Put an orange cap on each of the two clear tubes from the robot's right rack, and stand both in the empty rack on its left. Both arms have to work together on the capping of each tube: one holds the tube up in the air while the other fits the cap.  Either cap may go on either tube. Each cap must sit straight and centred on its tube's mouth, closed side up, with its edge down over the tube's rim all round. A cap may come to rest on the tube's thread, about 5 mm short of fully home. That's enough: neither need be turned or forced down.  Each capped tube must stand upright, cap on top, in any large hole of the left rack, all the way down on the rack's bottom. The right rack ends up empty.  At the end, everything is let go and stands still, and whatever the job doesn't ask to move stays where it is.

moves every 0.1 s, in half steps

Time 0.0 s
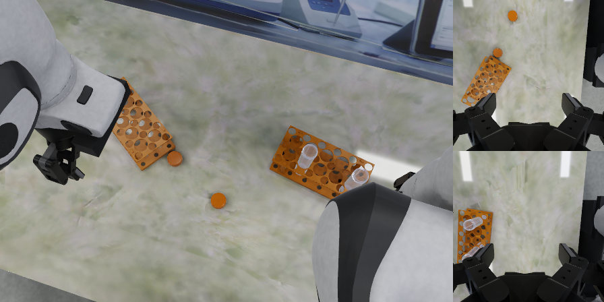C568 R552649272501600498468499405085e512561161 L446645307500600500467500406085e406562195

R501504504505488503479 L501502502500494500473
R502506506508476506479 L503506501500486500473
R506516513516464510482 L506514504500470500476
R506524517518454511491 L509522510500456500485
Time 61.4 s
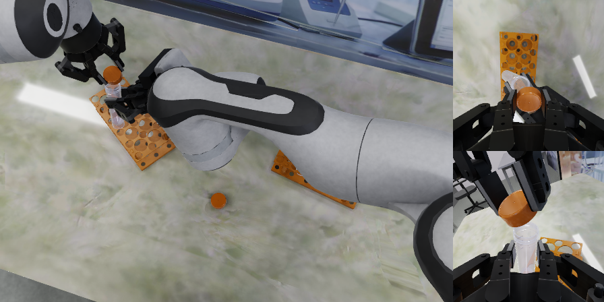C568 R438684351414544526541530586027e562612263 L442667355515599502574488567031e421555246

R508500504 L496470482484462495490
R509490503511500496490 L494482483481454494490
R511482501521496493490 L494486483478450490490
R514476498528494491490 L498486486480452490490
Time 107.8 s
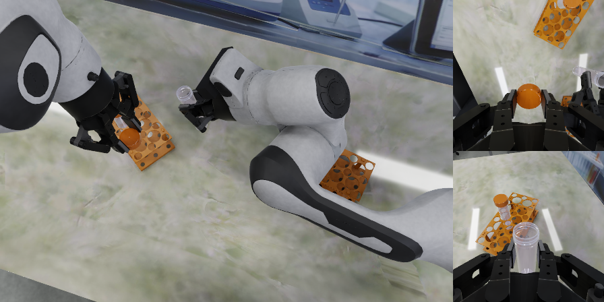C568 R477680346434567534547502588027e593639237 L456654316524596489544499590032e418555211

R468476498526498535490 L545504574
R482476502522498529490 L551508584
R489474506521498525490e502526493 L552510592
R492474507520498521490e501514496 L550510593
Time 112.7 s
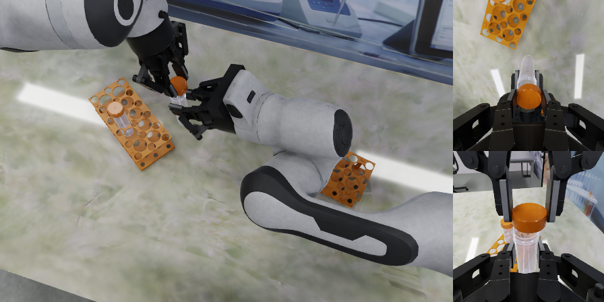C568 R472677345420544542546499589027e592629238 L474663346522597488546500589032e425555248

R501498504 L501526497
R501498504 L501524497
R501498504 L501522497
R501498504 L501522497
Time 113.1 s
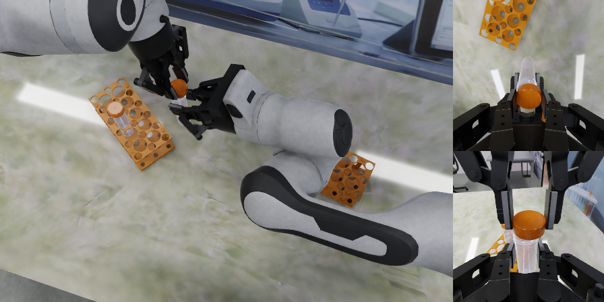C568 R472677345420544542546499589027e592629238 L474665346522597488546500589032e425556249

R501500504 L501524497
L501526497
L501528497
L503530497
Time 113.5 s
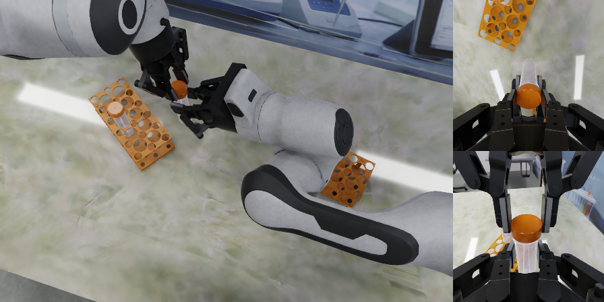C568 R473677346421544542547499588027e592629238 L474667346522597489545500589032e425556250

L503534495
R495500497 L503534495
R495498497 L503532495
R496494499 L503530497
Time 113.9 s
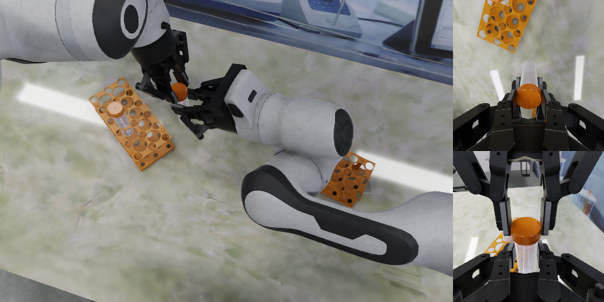C568 R473678346421544542547499588027e592629238 L474668346522597489545500589032e426556251

R496492499 L503528497
R496492499 L503528497
R496492499 L503528497
R496492499 L503528497
R496492499 L503528497
R496492499 L503528497
R496492499 L503528497
R496492499 L503528497
R496492499 L503512497
R496492499 L503498497
R496492499 L503498497499502498526
R497494499 L504500494499502498526
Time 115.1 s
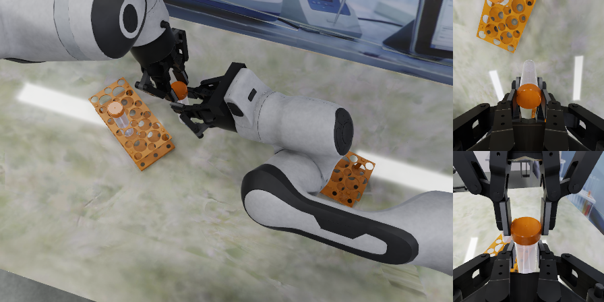C568 R473676346421544542546499589027e592629239 L474667347522597490545499589036e425556250

R497500497 L504504494497502497526
R501510496 L504508492497502497518
R512526498 L503508495497502497510
R517534501495502497490 L503508495
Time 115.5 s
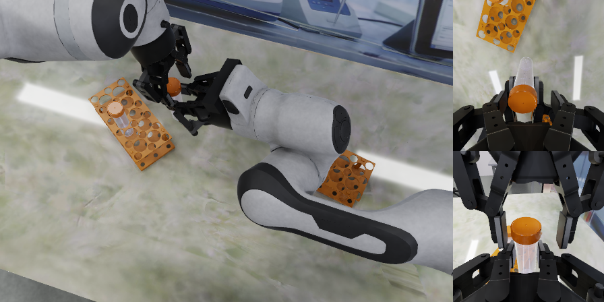C568 R470672345419542542545498589027e592630239 L474667347522597490545499589058e425556250

R519534500495502497490 L503508495
R519534500495502497490 L503506495
R520534502494502496490 L503506495
R521534501494502496490e503496497 L503506495
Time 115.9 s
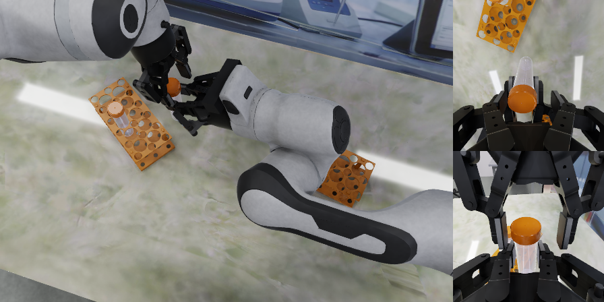C568 R470672345419541542545498589027e592630239 L474667346522597490545499589058e426556250

R521534501494502496490 L503506495
R521534501494502496490 L503506495
R519534500496502495490 L503502495
R519534500496502495490 L501496496
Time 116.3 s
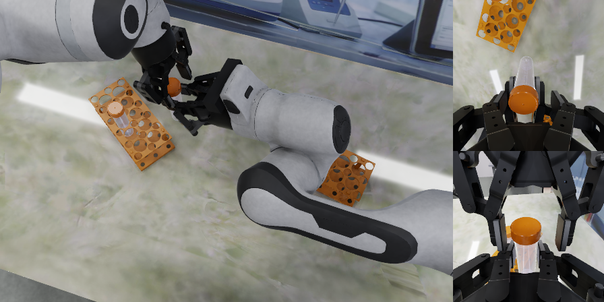C568 R470673345419541542545499589027e592630239 L474668346522597489545500589058e426556251

R519532500496502495490 L497470499
R519532500496502495490 L494446500
R519532500496502495490 L490420501
R519532500496502495490 L486398502
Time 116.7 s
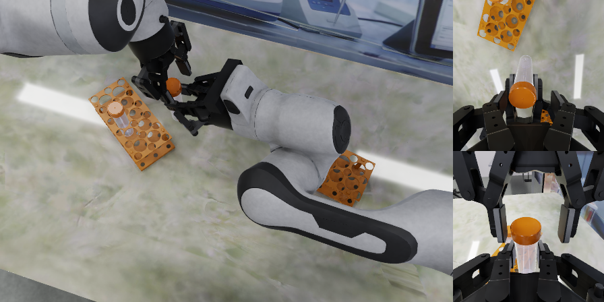C568 R470673345419541542545499589027e592630239 L474664347523597489545500589058e425556249

R519530500496502495490e499482498 L473406490501502502500
R517526501496502495490e498480501 L461426477
R506516498497502497490 L439456455503500508500
R496510495495502497490 L423478439502500512500
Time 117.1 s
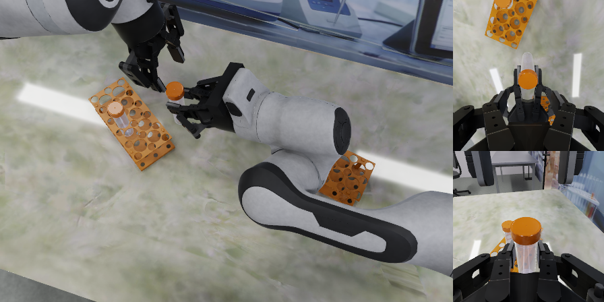C568 R471676345419542541545501589027e592630239 L471654346523597490545499589058e424554243

R487508494493502498490 L410494424504502513500
R487508494493502498490 L426496434504502511500
R468510487487502500490 L424496430504502511500
R452512482480502502490 L420494430506502513500
